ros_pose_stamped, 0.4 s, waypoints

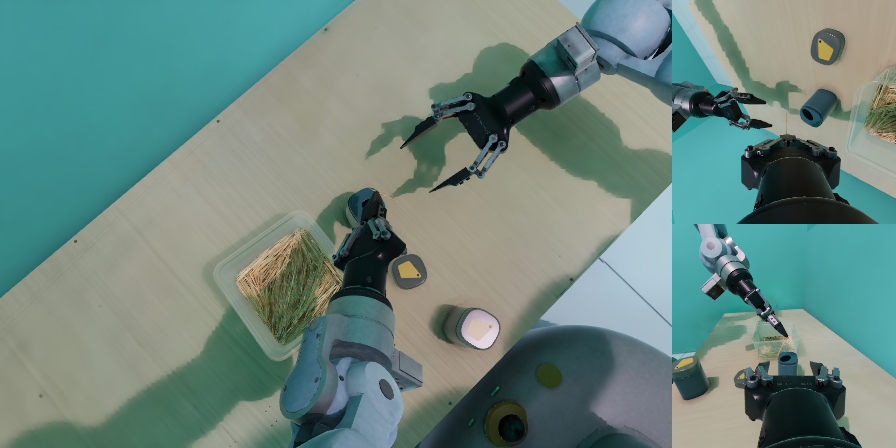R 491 -191 120, 29 88 -38, 95 -32 0, 73. L 508 -116 140, 42 -73 -54, 37 68 -63, 0. Camera 449 38 756, 12 -14 -98, -76 -65 0
right_pose: {position: {x: 0.4910, y: -0.1907, z: 0.1200}, orientation: {x: -0.674, y: -0.483, z: -0.453, w: 0.327}}
right_gripper: {position: 0.0731}
left_pose: {position: {x: 0.5077, y: -0.1156, z: 0.1400}, orientation: {x: 0.087, y: 0.873, z: -0.391, w: 0.279}}
left_gripper: {position: 0.0005}

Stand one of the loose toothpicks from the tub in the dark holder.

right_pose: {position: {x: 0.4917, y: -0.1914, z: 0.1197}, orientation: {x: -0.677, y: -0.480, z: -0.455, w: 0.323}}
right_gripper: {position: 0.0736}
left_pose: {position: {x: 0.5093, y: -0.1144, z: 0.1405}, orientation: {x: 0.434, y: 0.763, z: -0.243, w: 0.413}}
left_gripper: {position: 0.0000}
